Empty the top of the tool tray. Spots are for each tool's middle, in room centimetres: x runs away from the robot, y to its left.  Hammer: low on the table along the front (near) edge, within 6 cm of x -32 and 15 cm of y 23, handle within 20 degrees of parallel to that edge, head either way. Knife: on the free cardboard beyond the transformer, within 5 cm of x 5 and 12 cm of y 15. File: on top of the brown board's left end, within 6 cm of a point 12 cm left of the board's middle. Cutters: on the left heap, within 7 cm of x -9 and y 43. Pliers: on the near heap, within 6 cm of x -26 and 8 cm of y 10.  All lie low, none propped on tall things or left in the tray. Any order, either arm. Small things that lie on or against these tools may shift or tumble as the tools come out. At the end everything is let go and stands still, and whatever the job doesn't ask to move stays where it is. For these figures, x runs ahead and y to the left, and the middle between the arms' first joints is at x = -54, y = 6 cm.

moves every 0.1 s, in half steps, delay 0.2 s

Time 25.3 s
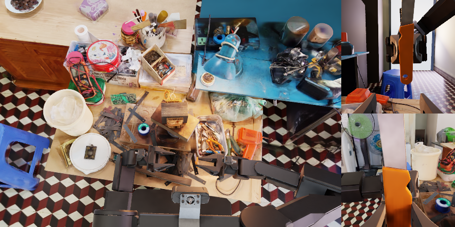C570 R525753295401495514514504599023e643728270 L506765300594467493493500400042e439790240

R492490508506498510490 L515500490499502489500
R496494507505498505490 L513504491
R495494509503500505490 L511496491500502494500
R495490509504500507490 L515500490500502494500
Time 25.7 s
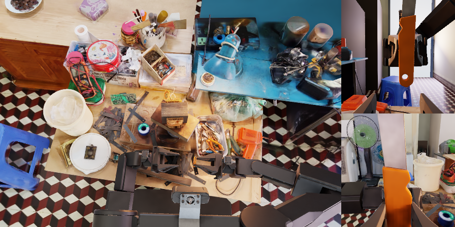C570 R523752295401487511511502599023e641731272 L510766300592462493492500400042e440791240

R494490507506498508490 L516500488500504494500
R497494510 L511496491500502494500
R501498511 L508498494
R502498509 L507496496
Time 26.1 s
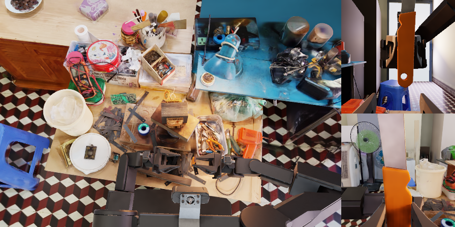C570 R522750295402483509509501600023e640732273 L511766299591459492491500400042e440791240

R502496507 L505496495
R500496506 L505496495
R500498506 L505496495
R501500504 L505498495
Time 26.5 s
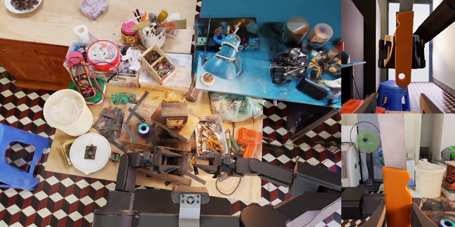C570 R522750296402482509509500600023e640732273 L511766299591459492491500400042e441791240

L504498495
hold
hold
hold
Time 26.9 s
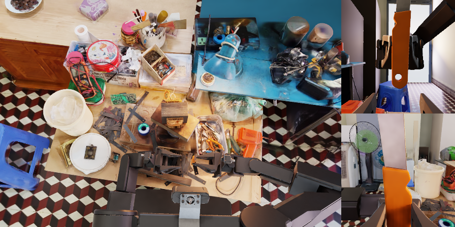C570 R522750296402482509510500600023e640732273 L512766298590458491491500400042e441791240

hold
L511494499
L523488498
L533482493504502501500e490496514
L536478491e485496517
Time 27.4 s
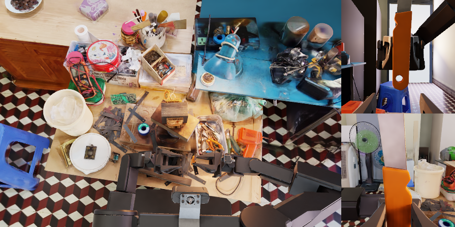C570 R522750296402482509510500600023e640732273 L513765298591458492491500400042e441791240

L528482487506504502500
L516486496
L508494502e471492521
L510492501e466490526
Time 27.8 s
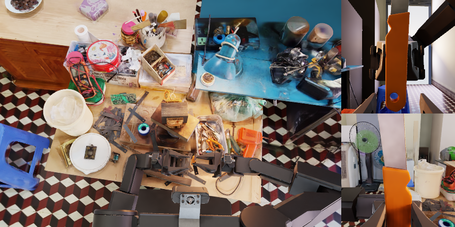C570 R522750296402482509510500600023e640732273 L520762296590457491491500400042e441791241

L507498496506504508500
L506492502
L510490503
L505492504e475490524
